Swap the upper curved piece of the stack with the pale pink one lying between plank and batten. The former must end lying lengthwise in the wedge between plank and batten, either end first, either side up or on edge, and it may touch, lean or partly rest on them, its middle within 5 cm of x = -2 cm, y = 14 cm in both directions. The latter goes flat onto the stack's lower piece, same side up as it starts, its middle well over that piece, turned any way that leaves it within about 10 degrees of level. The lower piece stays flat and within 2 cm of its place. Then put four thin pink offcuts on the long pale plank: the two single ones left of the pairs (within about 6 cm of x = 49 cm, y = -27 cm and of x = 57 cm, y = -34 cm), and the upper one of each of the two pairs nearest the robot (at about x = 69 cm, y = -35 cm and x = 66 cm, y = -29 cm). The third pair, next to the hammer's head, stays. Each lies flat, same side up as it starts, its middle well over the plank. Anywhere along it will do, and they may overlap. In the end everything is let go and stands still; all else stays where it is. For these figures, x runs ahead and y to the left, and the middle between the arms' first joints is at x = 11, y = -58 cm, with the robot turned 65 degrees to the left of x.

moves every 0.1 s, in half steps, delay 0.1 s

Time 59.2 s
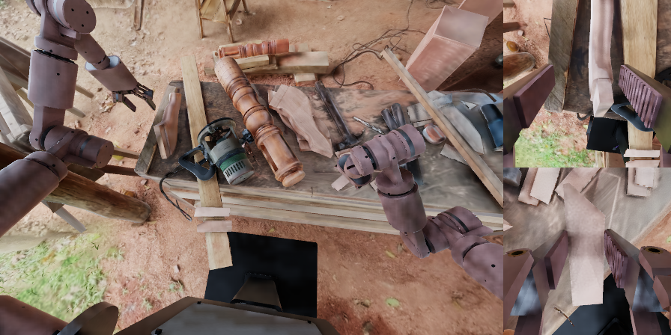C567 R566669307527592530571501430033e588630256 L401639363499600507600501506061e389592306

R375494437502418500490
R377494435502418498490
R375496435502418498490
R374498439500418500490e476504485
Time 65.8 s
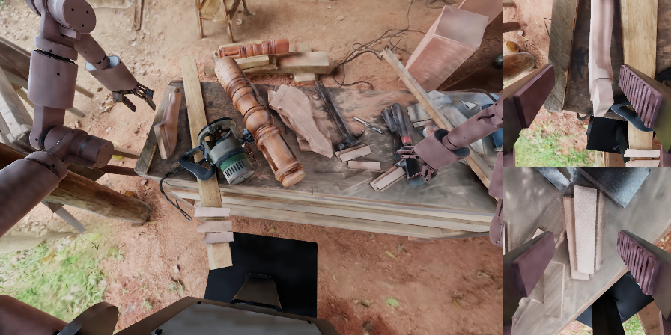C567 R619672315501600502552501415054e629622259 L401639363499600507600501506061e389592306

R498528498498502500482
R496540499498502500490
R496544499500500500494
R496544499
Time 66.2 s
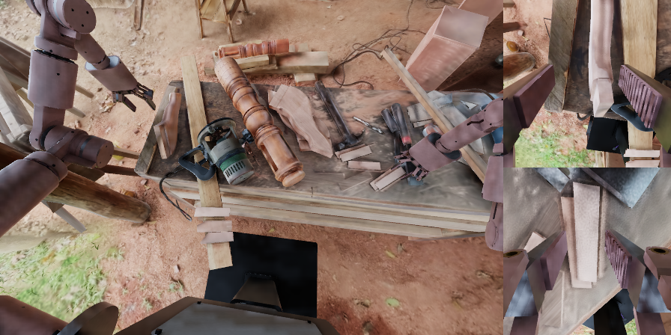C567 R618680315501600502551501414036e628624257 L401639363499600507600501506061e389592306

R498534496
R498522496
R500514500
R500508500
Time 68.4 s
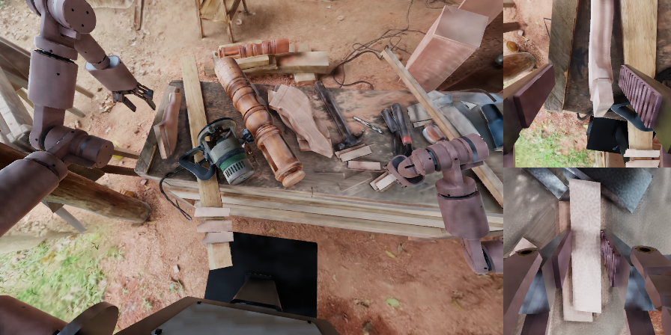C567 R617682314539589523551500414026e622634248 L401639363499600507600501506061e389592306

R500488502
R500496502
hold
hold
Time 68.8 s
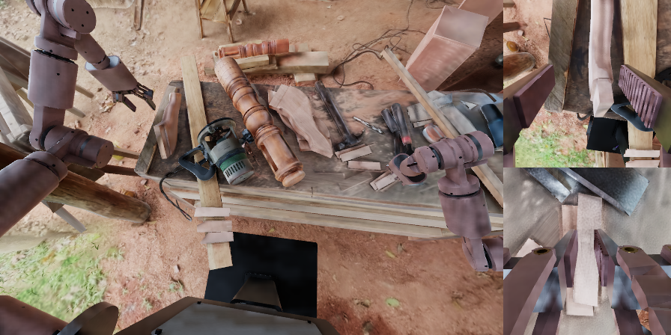C567 R617680314539589523551500414015e622633249 L401639363499600507600501506061e389592306

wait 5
R500500500497500504510
R500500500495502511510
R502498500489504522514
R502498498483504528509
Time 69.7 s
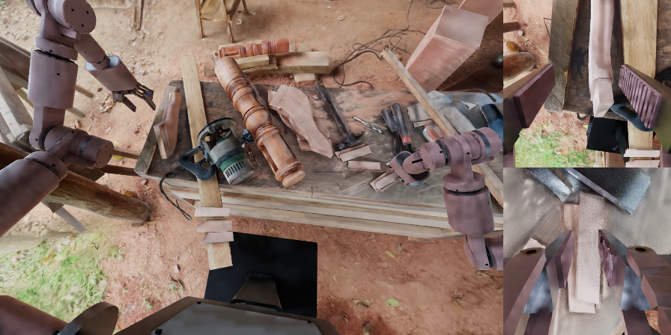C567 R617680314529594517550500413029e623631251 L401639363499600507600501506061e389592306

R502496500482504534509
R502498498479504539505
R502506500482506532500
R500512502487504524500
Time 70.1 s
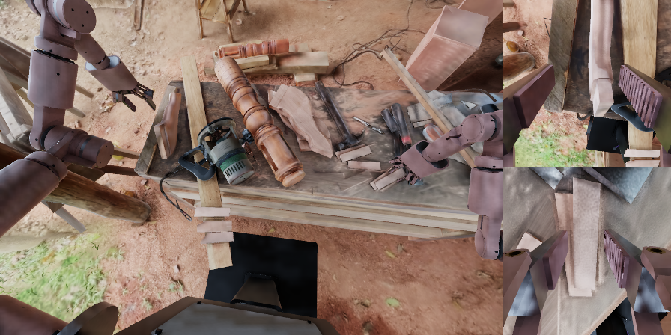C567 R618681314506600503547500412034e626628254 L401639363499600507600501506061e389592306

R500518500494502513500
R500522500499502506500
R498520500
R498516498
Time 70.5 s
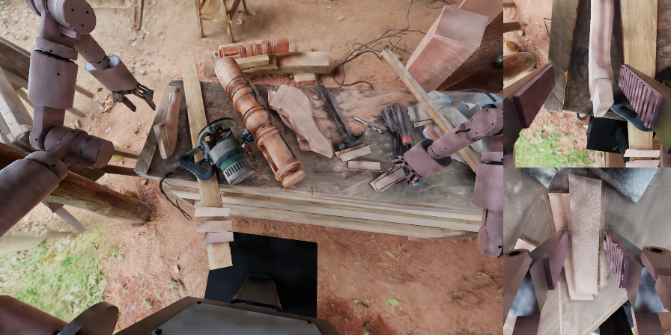C567 R618684314502600501546500411034e626627255 L401639363499600507600501506061e389592306

R498510500
R498506500
R498502500498500502484
R498500500498500502484
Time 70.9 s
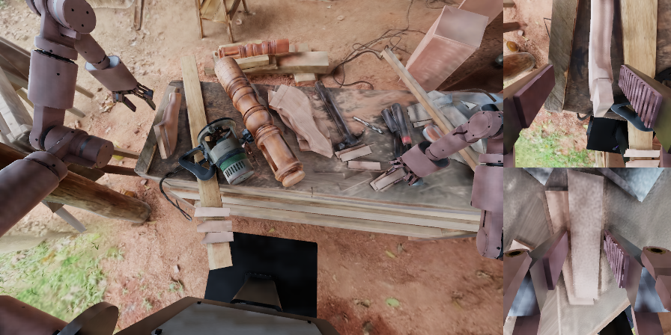C567 R618686315501600502547501412030e626628254 L401639363499600507600501506061e389592306

R498498500500500500489
R500498500500500500493
R500500500500500502493
R498500500500500502493
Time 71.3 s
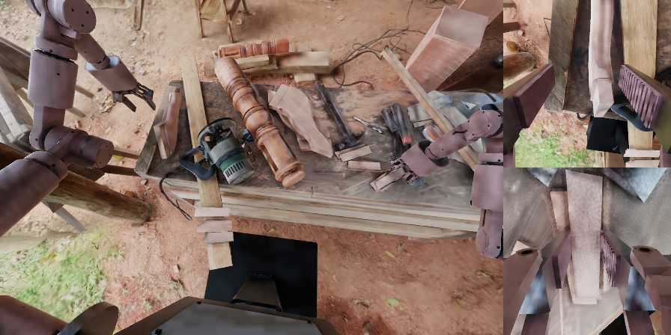C567 R618686315501600502546501411026e626628254 L401639363499600507600501506061e389592306

R496496499503500494490
R494492497506500487490
R491494495513498478490
R492496497518498470490
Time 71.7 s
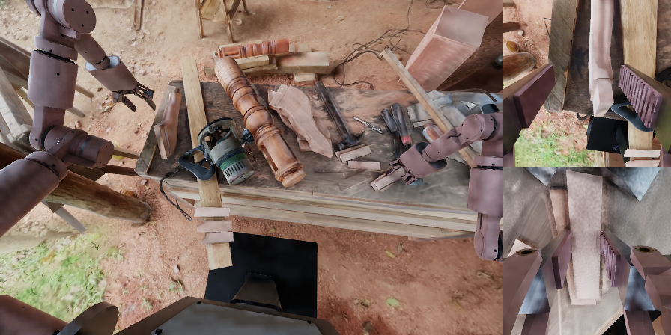C567 R618684314516598509546501411026e624631252 L401639363499600507600501506061e389592306

R494498497518498466490
R494498497518498466490
R494498499515498474490
R494500497510498481490
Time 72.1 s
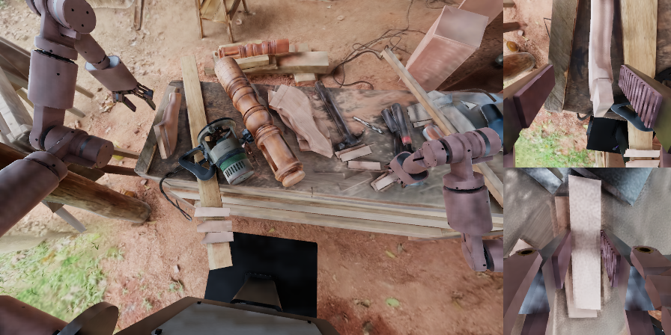C567 R617684314536591520546501411026e621634249 L401639363499600507600501506061e389592306

R496492499503500492490
R496486500
R498482502
R500480500
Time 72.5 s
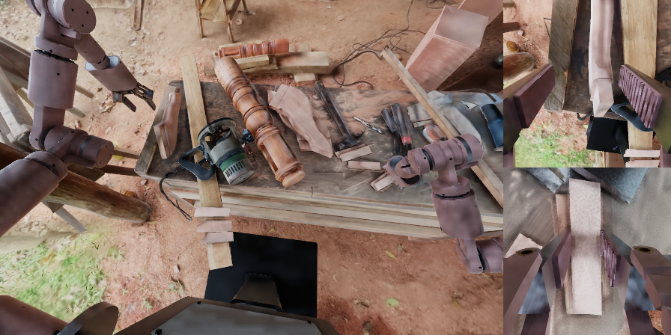C567 R616681313540589521547500411026e619634249 L401639363499600507600501506061e389592306

R500488500
hold
hold
hold
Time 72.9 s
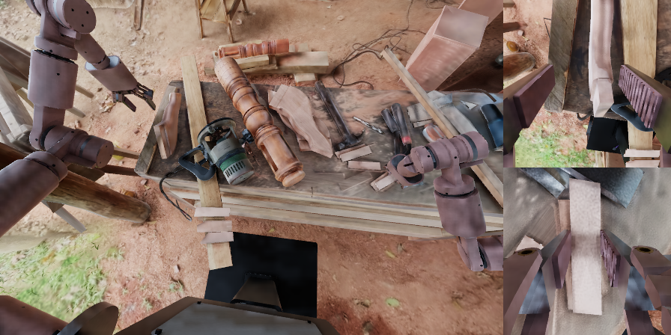C567 R616680313539590521547500412026e620634250 L401639363499600507600501506061e389592306

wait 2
R494490499500496500490
R487482496500492500490
R468472488500480500490
R451464480500470500490
R424466469502458500490
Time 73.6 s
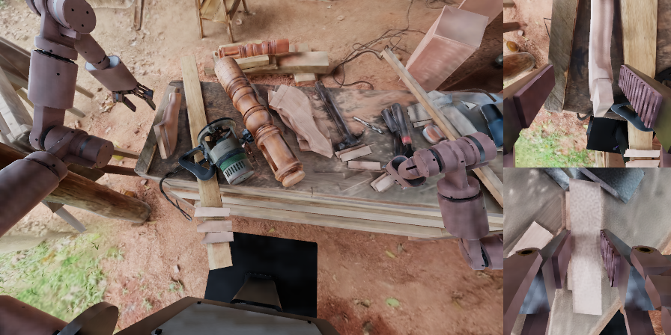C567 R607674309535589528562500421026e619633250 L401639363499600507600501506061e389592306

R400470460502448500490
R383482452500442500490
R373490447498438500490
R368494444498434500490
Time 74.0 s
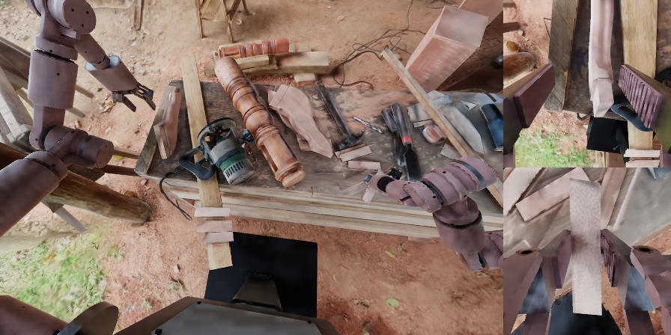C567 R583670298520590540590499456026e615634250 L401639363499600507600501506061e389592306

R368494446500434502490
R368494444500436502490
R368492444500436500490
R368492444498434500490
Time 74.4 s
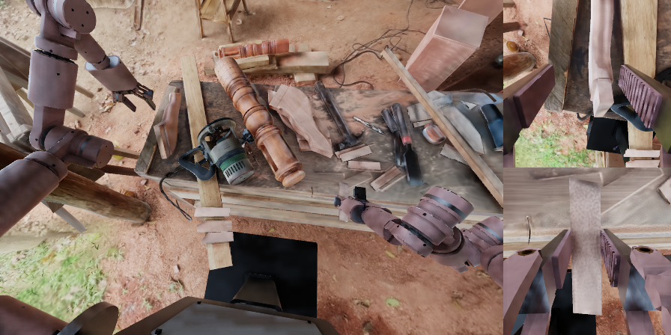C567 R558669288502590544600499497026e607635250 L401639363499600507600501506061e389592306

R368494442498434502490
R368496444500436502490
R368498444500434500490
R368498446498434500490
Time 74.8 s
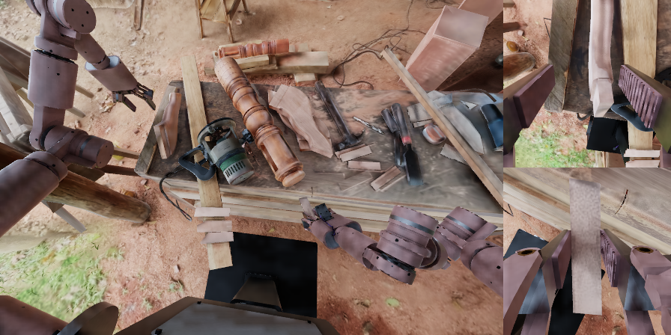C567 R526669274478590538586500552026e594633252 L401639363499600507600501506061e389592306

R366500446498434500490
R369502448500434498490
R369504448500434498490
R368504446500434500490
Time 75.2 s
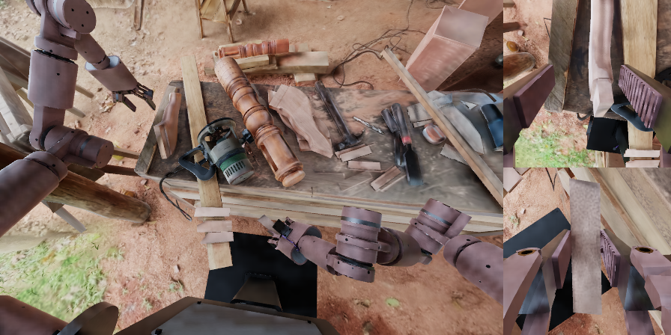C567 R501669264465590524555499584026e583629254 L401639363499600507600501506061e389592306

R368504446498434500490
R377508453498442500490
R388514459500450500490e423472483
R408524471500460498490e435478480
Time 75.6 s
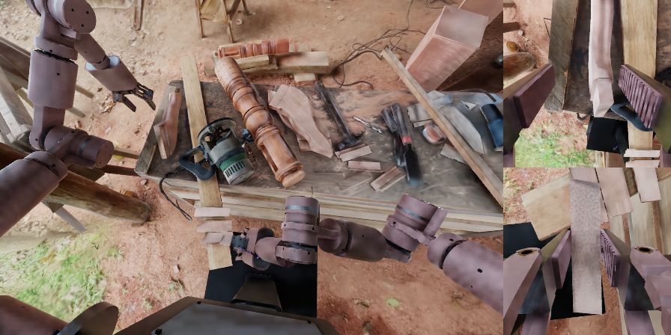C567 R475672254458591506512499599026e569623254 L401639363499600507600501506061e389592306

R423530477498470498490
R448534488498484500490
R467534494500492500490
R483526496
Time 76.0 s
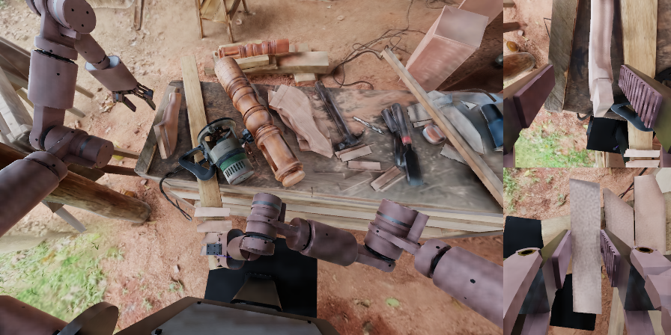C567 R463678252458591500497499600026e560620250 L401639363499600507600501506061e389592306

R492518497
R496512499
R500506500
R500502500500498500514e503494510
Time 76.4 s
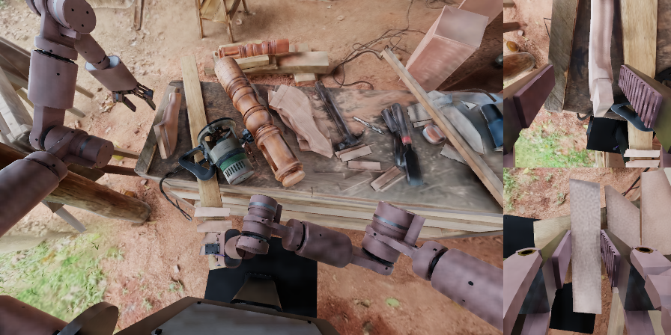C567 R462681251458591499497499600026e559620249 L401639363499600507600501506061e389592306

R500502500500498500514e503494510
R500500502500500500511
hold
hold
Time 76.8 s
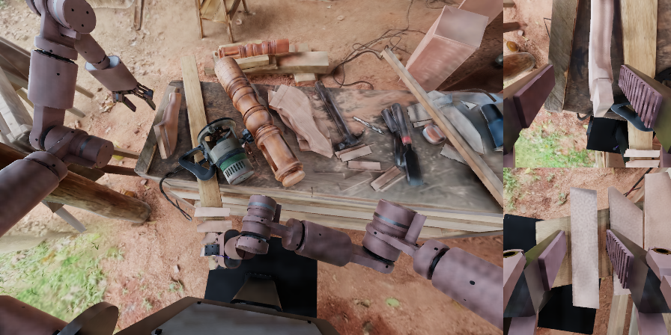C567 R461681251458591499495499600038e559619250 L401639363499600507600501506061e389592306

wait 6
R500492500
R502484500
R511470507500500502511
R522460511500500504511
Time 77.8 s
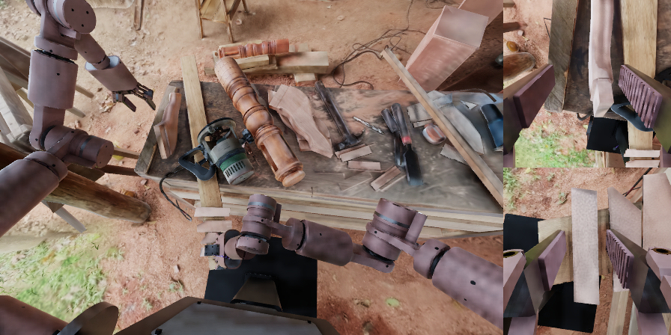C567 R463677251458591499495499600044e562619252 L401639363499600507600501506061e389592306

R539452521499500508518
R552448528499500510512
R565452536499500512518
R574454541500498514513
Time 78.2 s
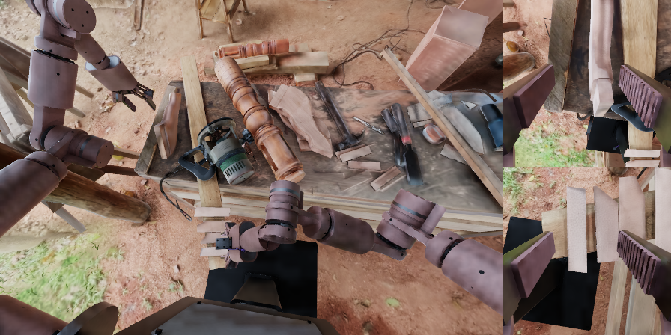C567 R473667256451587498495500600062e572621257 L401639363499600507600501506061e389592306

R569462540502500514508
R561468535501500512500
R541478523499500508500
R528488517
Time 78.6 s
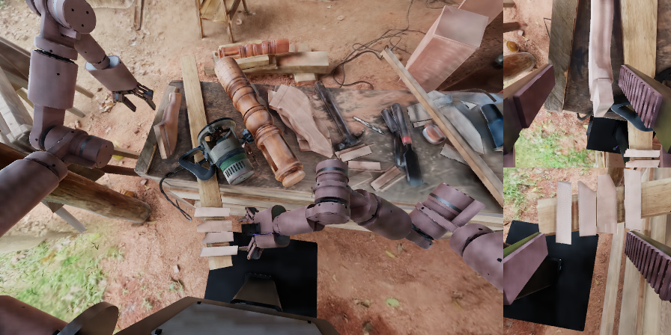C567 R485660263444583498495499600069e586623262 L401639363499600507600501506061e389592306

R513494506
R502498502
hold
hold
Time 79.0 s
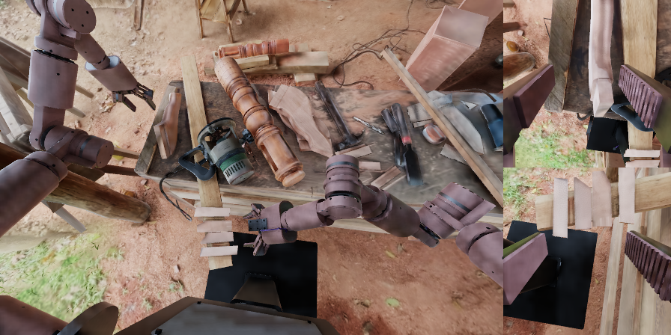C567 R487659264444583498495500600069e589623262 L401639363499600507600501506061e389592306

hold
hold
hold
hold
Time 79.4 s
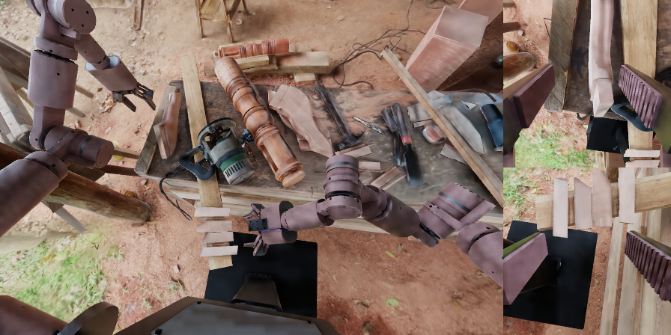C567 R487659264444583498495500600069e588623262 L401639363499600507600501506061e389592306

hold
hold
hold
hold
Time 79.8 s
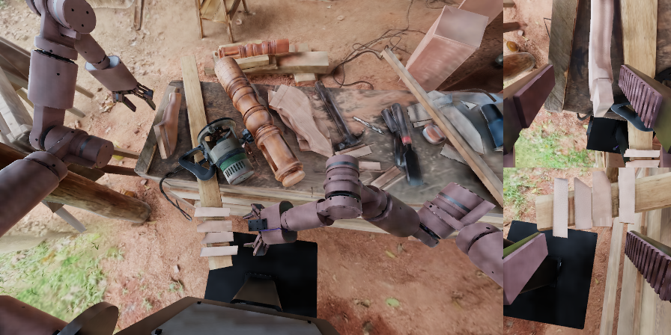C567 R487659264444583498495500600069e588623262 L401639363499600507600501506061e389592306

hold
hold
hold
hold
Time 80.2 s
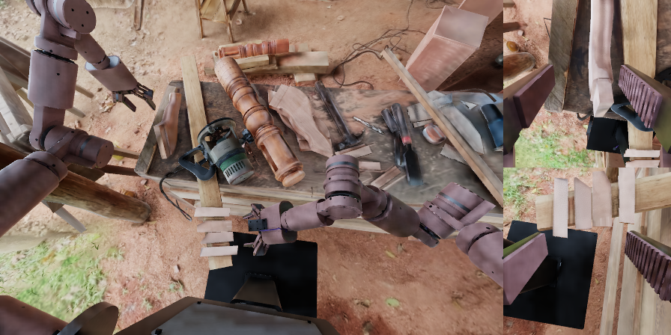C567 R487659264444583498495500600069e588623262 L401639363499600507600501506061e389592306

done
